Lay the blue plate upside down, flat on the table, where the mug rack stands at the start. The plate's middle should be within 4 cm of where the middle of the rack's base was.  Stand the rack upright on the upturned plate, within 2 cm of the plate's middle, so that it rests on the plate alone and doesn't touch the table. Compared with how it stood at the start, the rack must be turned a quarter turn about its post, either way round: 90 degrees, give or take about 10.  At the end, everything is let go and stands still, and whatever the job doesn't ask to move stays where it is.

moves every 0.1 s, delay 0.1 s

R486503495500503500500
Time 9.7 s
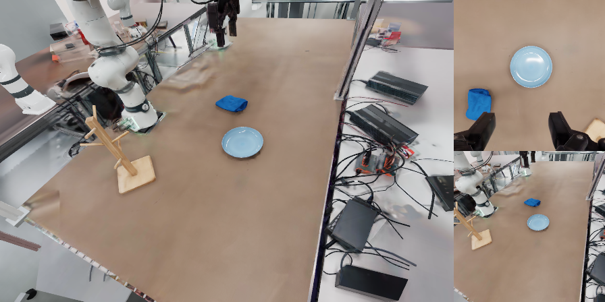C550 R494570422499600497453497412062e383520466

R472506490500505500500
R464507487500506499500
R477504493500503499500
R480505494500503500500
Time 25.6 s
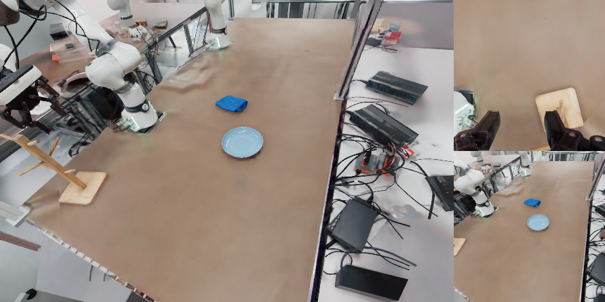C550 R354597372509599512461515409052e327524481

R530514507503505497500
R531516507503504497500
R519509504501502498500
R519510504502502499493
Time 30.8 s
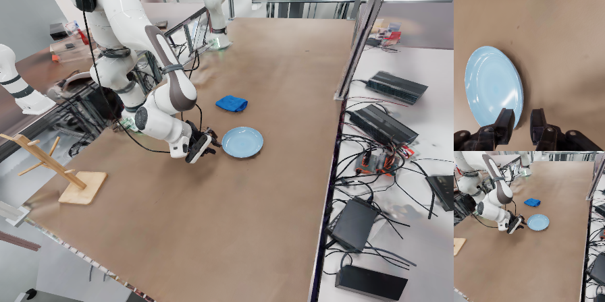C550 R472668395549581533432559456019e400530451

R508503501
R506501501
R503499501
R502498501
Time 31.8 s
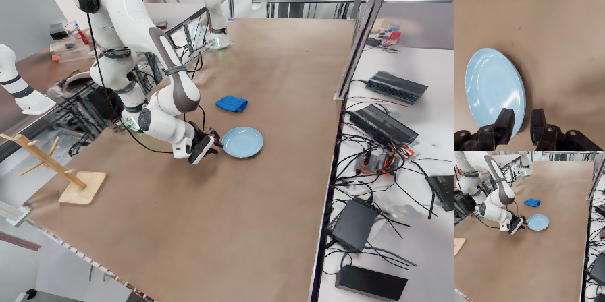C550 R474669395549581533432559456019e402531451

hold
R506508505
R512517508
R509516506
R508514503
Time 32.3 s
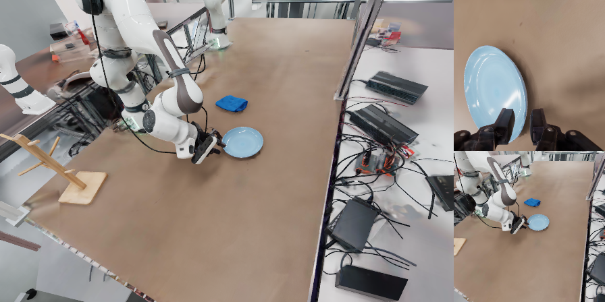C550 R476673398549580533432560456019e404532451

R508509503
R509513505
R506511502
R506506501
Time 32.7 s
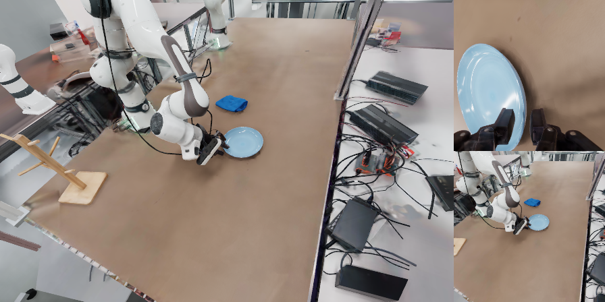C550 R479677400549580533432559456019e408535450

R505504501
R505506503
R505507502
R505506501
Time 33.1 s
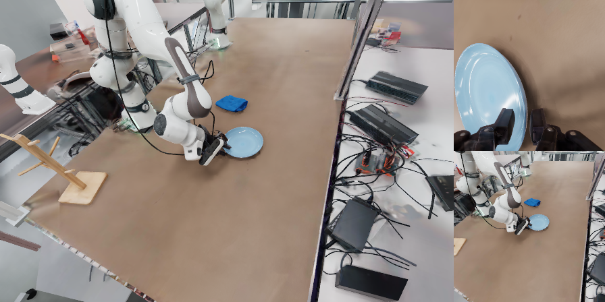C550 R481679401549580533433560457019e410536450

R504504501
R501504499500501500481
R499504498500501500481
R498504498500500500482
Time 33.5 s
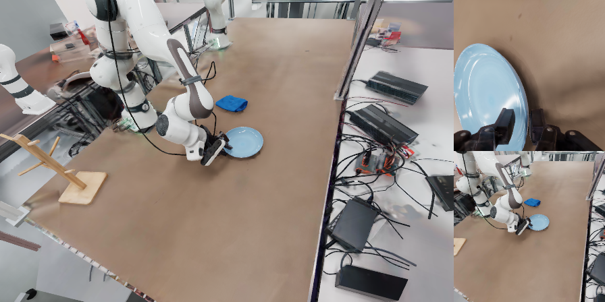C550 R482681401550580533432560457011e411537450

R499502499500500500488
R501500500500500500495
R500501500499500500495
R499501500499500500495
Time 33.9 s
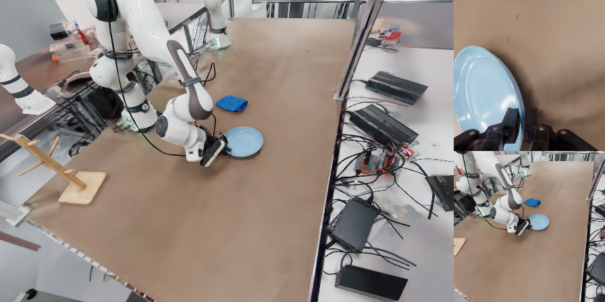C550 R482681401550580533432560457005e411537450

hold
hold
hold
hold
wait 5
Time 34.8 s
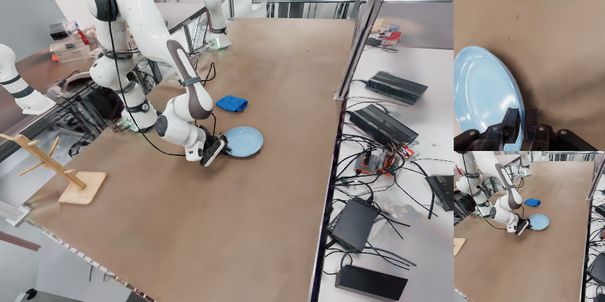C550 R482681401550580533432560457004e410536451

hold
R496488498498499504495
R493474497495499508495
R484461495492500513495
R477457495491500515495
R462462491491500516495
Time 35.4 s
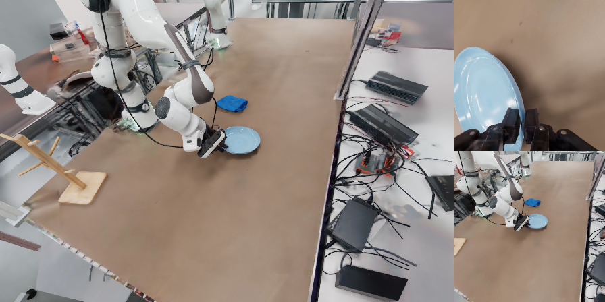C550 R477671399538589525426545451004e403530456

R456464488491500516495
R458472489492500514495
R467476492493501512495
R473482493494501510496
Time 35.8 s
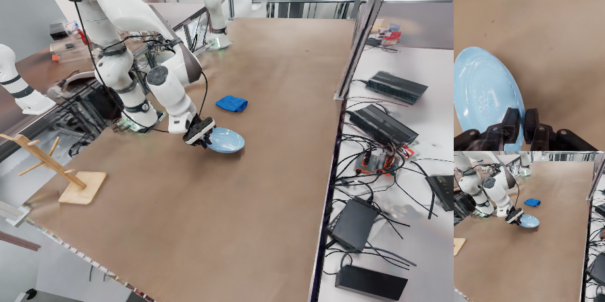C550 R460659394518598512419522445004e387522461

R470482492493501510496
R468481492493501511495
R470482494494501510495
R472482493494501511496
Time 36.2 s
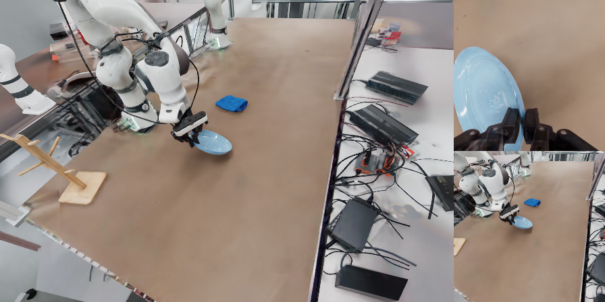C550 R447651391501600501418501443004e374518460

R470482491493501511496
R472482492493501510496
R471482493492501510496
R468483492491501512496
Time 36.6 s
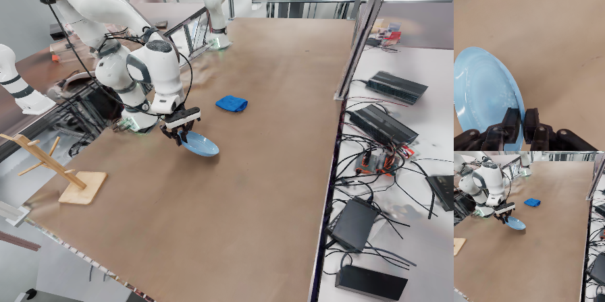C550 R435645388486599491419483443004e364517460

R473486492493501510496
R473485493493501510496
R468484491491501512496
R474485494492501509496
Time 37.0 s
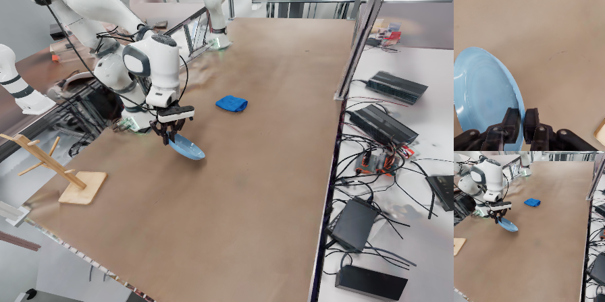C550 R423640385469593479425463446004e359517461

R474486494493501509496
R468485491491501512496
R475487493492501510496
R475488495492501509496
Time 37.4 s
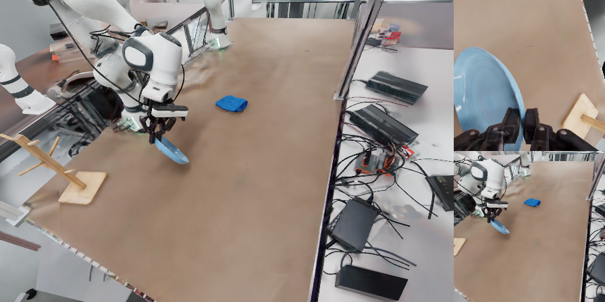C550 R413636383457585470432447449004e356517463

R467487492490501512496
R475489494492501509496
R477491495492501508496
R468488491489501512496
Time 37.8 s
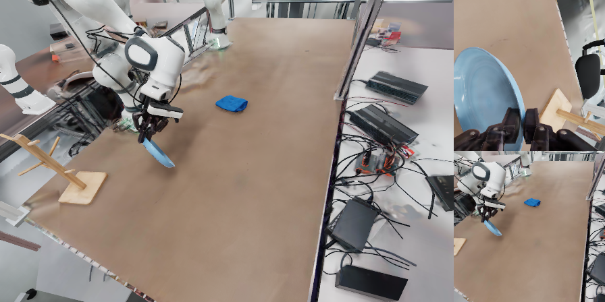C550 R403633381446575462440434455004e355517464

R474492494491501509496
R478495495492501508496
R470491492490501512496
R475494495492501509496
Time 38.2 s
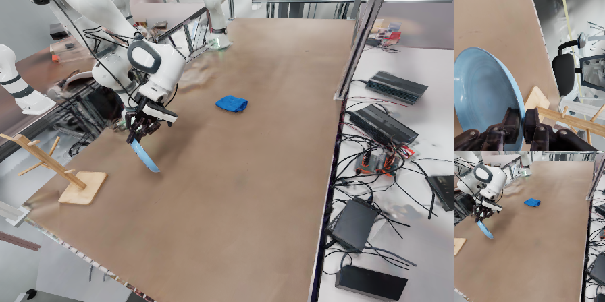C550 R391630379434558453454419464004e356517465

R478498495492500508496
R471494491489500511496
R475498494491501509496
R483502496491500508496
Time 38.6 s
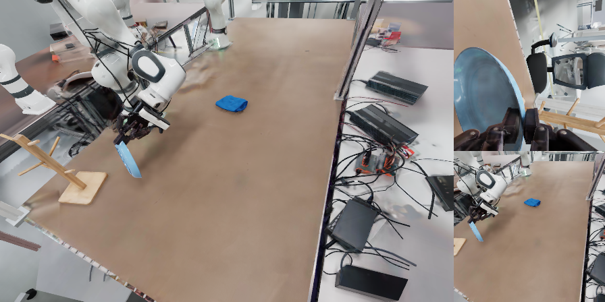C550 R381632378428544446465410472004e362517464

R480498493489500512496
R476508497487500515496
R485513499488500512496
R495506497491500508496
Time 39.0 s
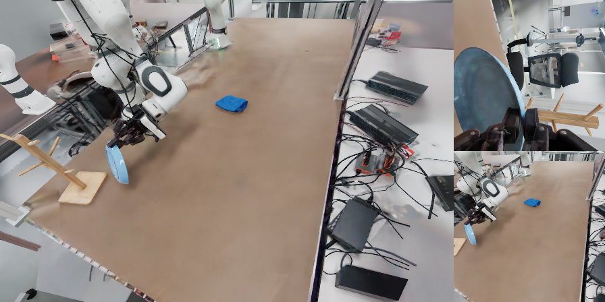C550 R373636377423523441483403485004e376519462

R497504497493501506496
R497504498494501505496
R498505499494501504496
R500504500495500503496
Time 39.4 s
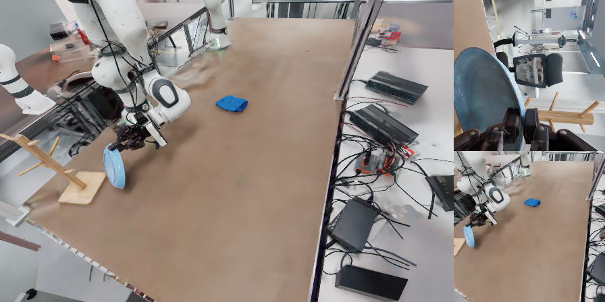C550 R372640377421512439491401491004e390523460

R500502499496501503496
R500503499496501501496
R501504498497501500496
R502503498
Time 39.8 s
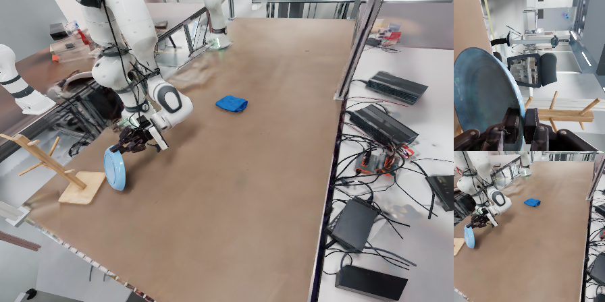C550 R372642378421509439494400494004e397526460

R500499498
R500497498
R500496498
R500496498
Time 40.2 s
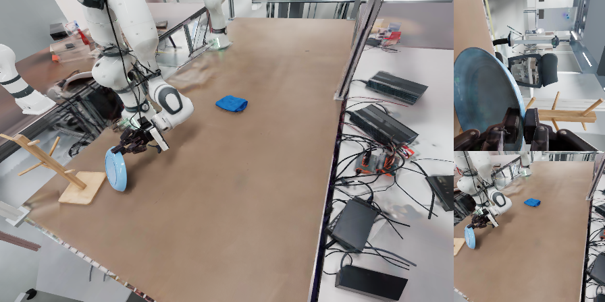C550 R372643378421509439494400493004e399527459

R500496498
R500496498
R500497499
R501498500
hold
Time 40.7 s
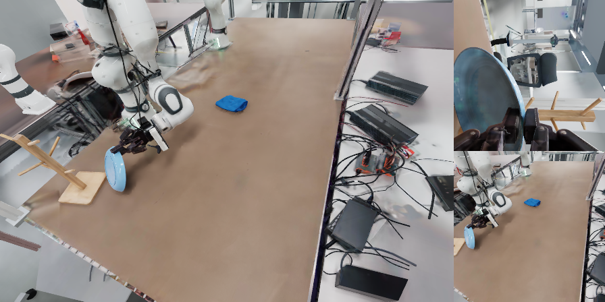C550 R372643377421508440493400495004e399527459

hold
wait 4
R504504503501500499514
R508508506502500497511
R513512510505500494520
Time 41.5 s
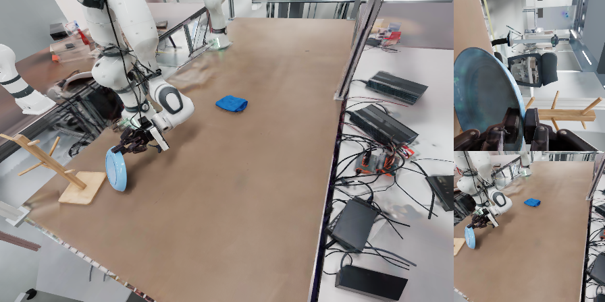C550 R373643378421510440492400494007e398526460

R514513512506500492514
R513514511507500492516
R512515510507499492510
R511518509507500492516
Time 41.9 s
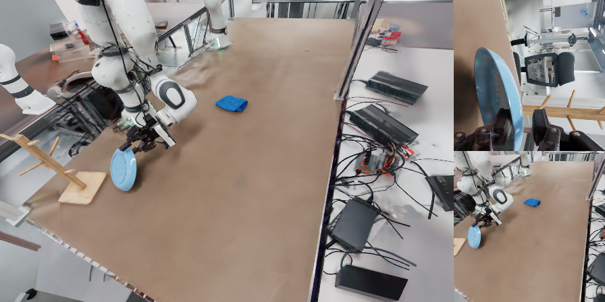C550 R379650383423525441480403485028e394524461

R509518509507500492512
R508521507506500492515
R507522506506500492509
R506523506507500492517
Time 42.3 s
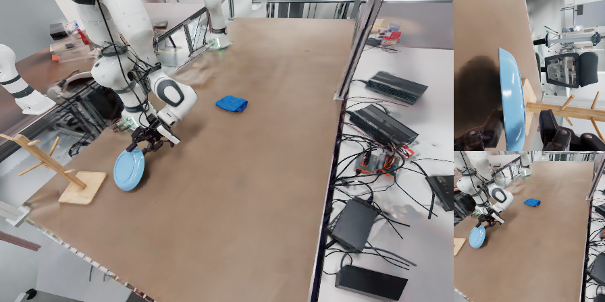C550 R383658386427539444468408477046e392523461

R505523505507500492511
R504524504507500491513
R503524502507500491509
R503523501505499494500
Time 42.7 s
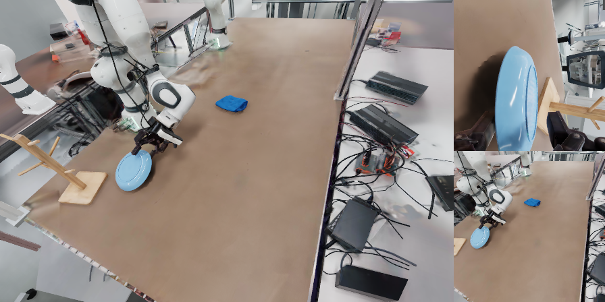C550 R385667388433554449457416468062e392523459

R503521502503499497500
R504518503502500498500
R504514501502500497500
R506506503
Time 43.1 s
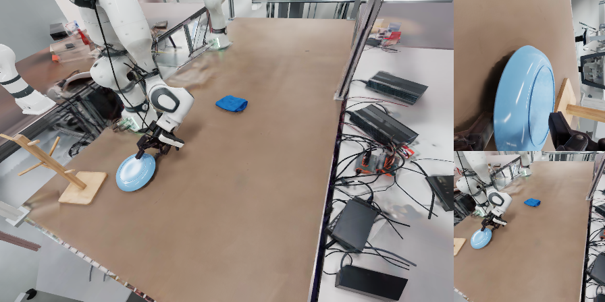C550 R387674389435558451454419465062e395525457

R507503506
R510500509
R511499509
R507500505
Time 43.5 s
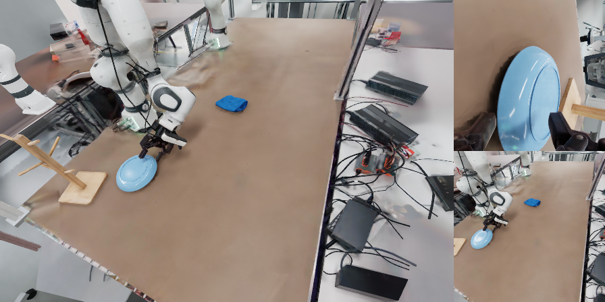C550 R390675391436559451453419464062e395525458

R509494507
R513488510
R511489508
R502497504
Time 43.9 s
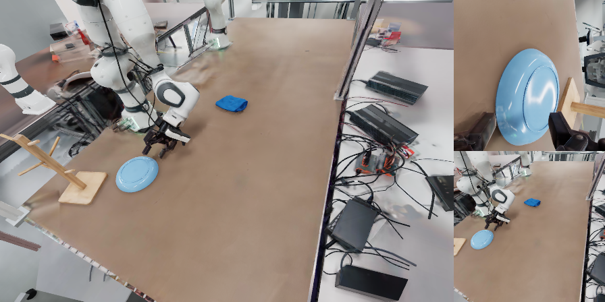C550 R394671394436559451453419464062e394524460

R497504499
R500503499
hold
hold
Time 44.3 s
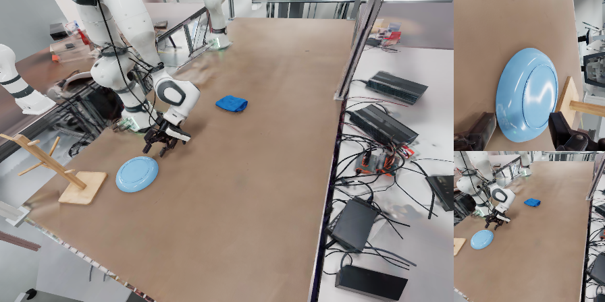C550 R394671395436559451453419464062e389522461

hold
R488483495504496497500
R477464490508493495500
R468451489510493492500
R468453489510493493500
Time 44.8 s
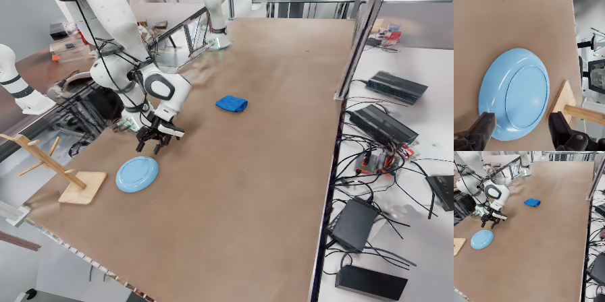C550 R389662392441565452452424456062e373519464

R472457490509492494500
R472457490509493494500
R471455490510493494500
R472457490510492494500
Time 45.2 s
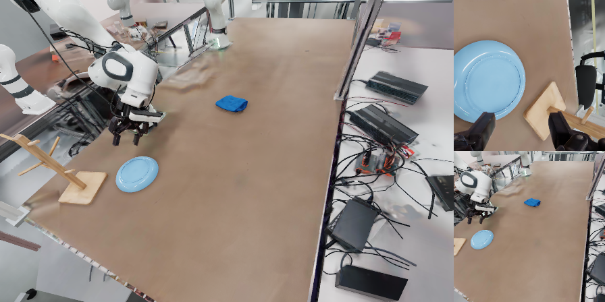C550 R375640386455578457451438439062e327526481

R473457490510492494500
R472457491510493494500
R473456491510493494500
R474456490510493494500
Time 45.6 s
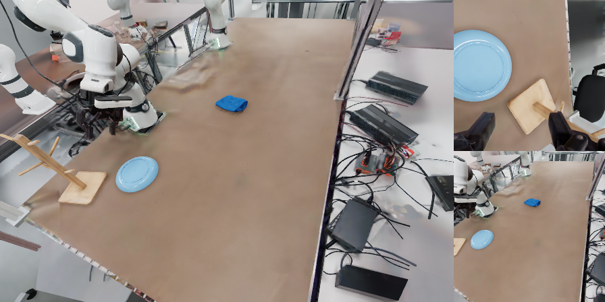C550 R363621382466587464454451426062e308540495

R473458490510493494500
R472460489511492494500e487514498
R470465489511492493500e489510492
R468469487511492493500
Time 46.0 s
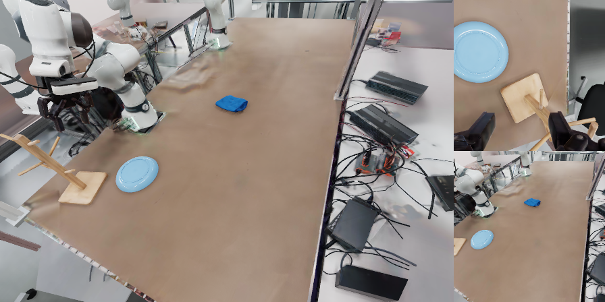C550 R351605377478594474459467415062e302547497

R469478487509493494500
R472484488508494495500
R477489490507495496500
R475491489507495496500
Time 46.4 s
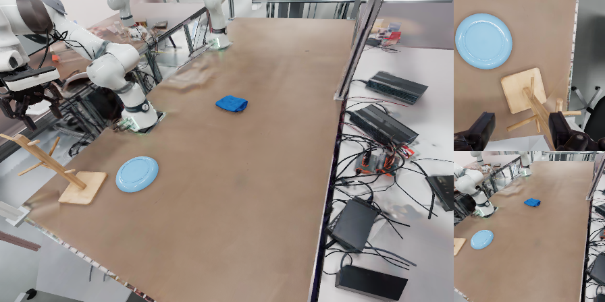C550 R338597372488598484465480409062e300548492

R472494488508494495500
R472496488508494495500
R485496492504497497500
R490498494503498499494
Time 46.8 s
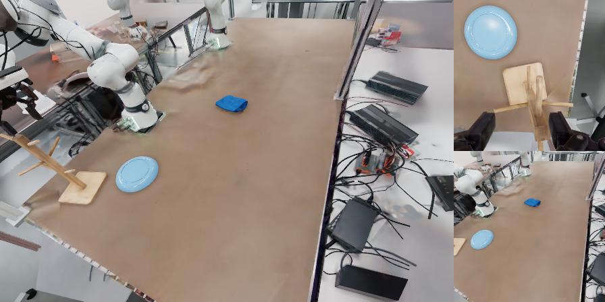C550 R328595368495600492470491405062e299547486

R488501496504497499494
R483500493504497497495
R488499493503498497500
R492500496502498498500
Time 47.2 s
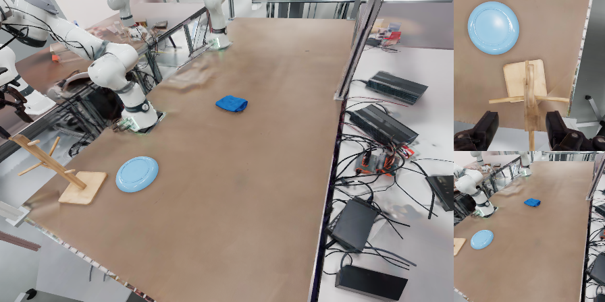C550 R323595366497600496473495404055e299547483

R494500498502498499500
R494500498
R494499497502499499500
R494500496502499499500
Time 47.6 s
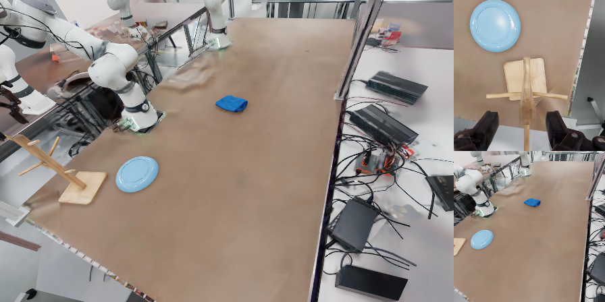C550 R319595365499600498475498403055e298547481

R493500496502499499500
R497500498
hold
hold
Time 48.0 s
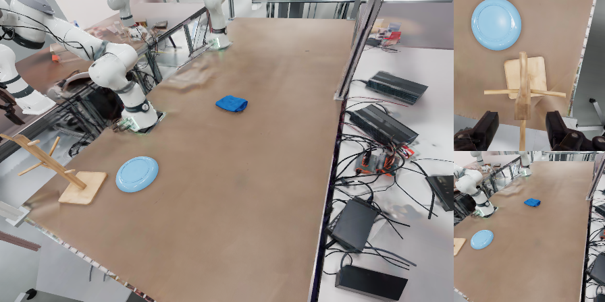C550 R318595364500600500476500403055e298547479

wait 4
R500511500501500500492
R499519500501500500492
R499523499500500500492
R499512498
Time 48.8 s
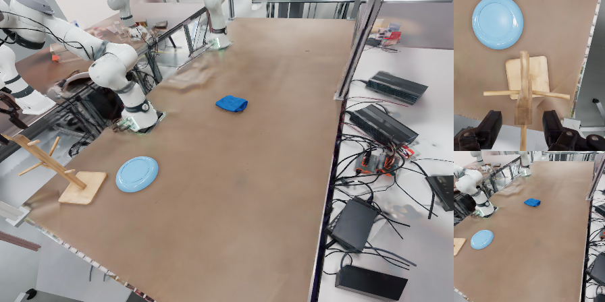C550 R317601364499600501477501403047e298547479

R499509500499500499492
R500510499499500500492
R500512499499500500493
R500510499
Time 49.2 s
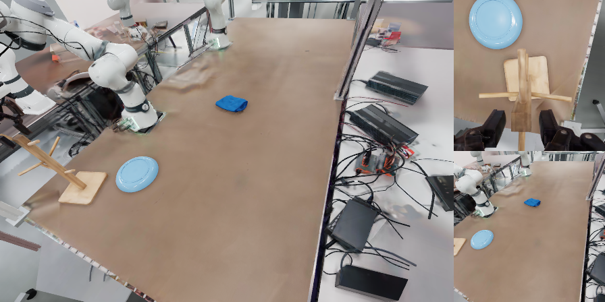C550 R317605364500600501477501403039e297548480

R499507500
R500508499
R500509499
R500508499
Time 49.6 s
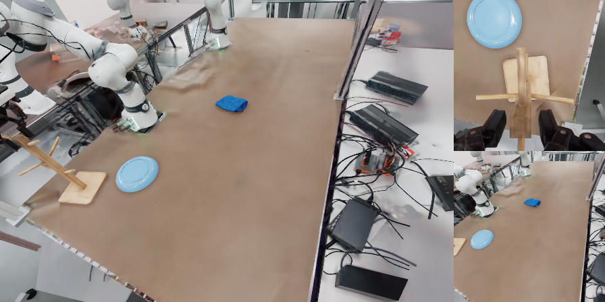C550 R317608364500600501477501403039e296549480

R500504499499500500460
R500502499499500500460
R500501499500500500461
R500501500500500500468
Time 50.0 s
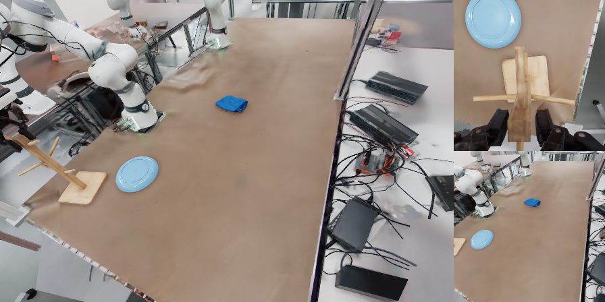C550 R317609364500600501477501403026e296550480

R500501499500500500474
R500501499500500500474
R500501499500500500474
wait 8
R501485500
R501468500
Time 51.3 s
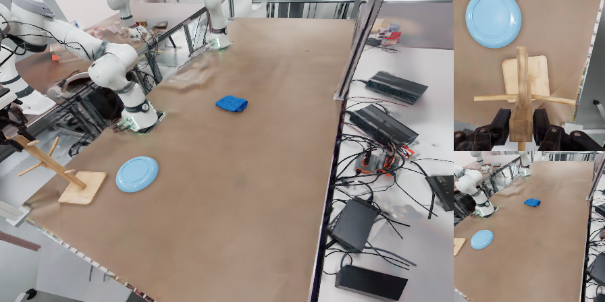C550 R317608364500600501477501403025e296549480

R511462504500497500490
R522468508500494500490
R532487510500493500490
R533494510500492500490
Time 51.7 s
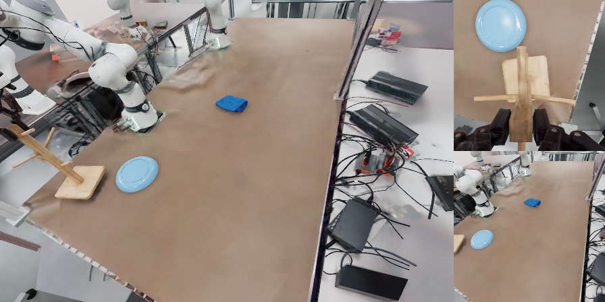C550 R325597365499600500484500401025e297547479

R533496511500491500490
R533495510500491499490
R533495510500492499490
R534496511500492500490
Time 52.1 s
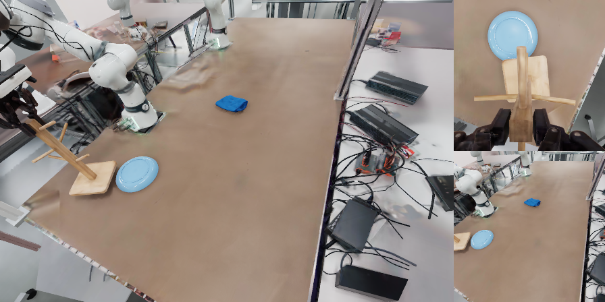C550 R337597369500600501495501400025e297547478

R535496511499491500490
R535496511499491499490
R534497510500492499490e504495497
R534497510500492500490e506493495
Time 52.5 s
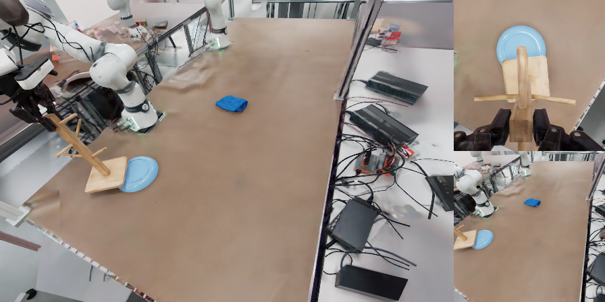C550 R353597373500600500510500400025e298547476

R535496510500491500490
R531496509500492500490
R519497506500495500490
R515496504500496500490
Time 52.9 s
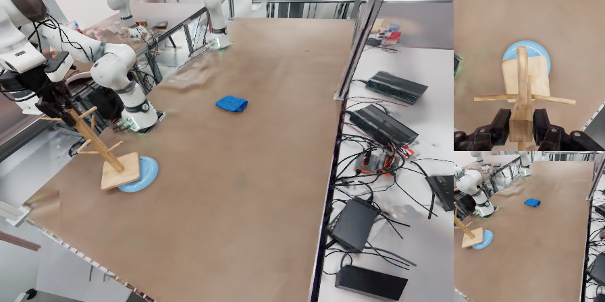C550 R366597376500600500521500402025e299545472

R515496505500496500490
R517496506500496500490
R514497504500497500490
R510497504500498500490
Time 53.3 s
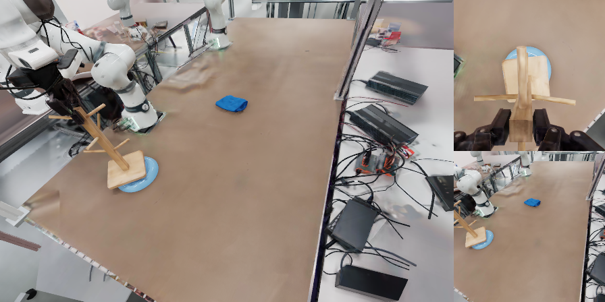C550 R371597378499600500526500403025e299545470

R508497503500498500490
R508497503
R508496503500498500490
R508496503
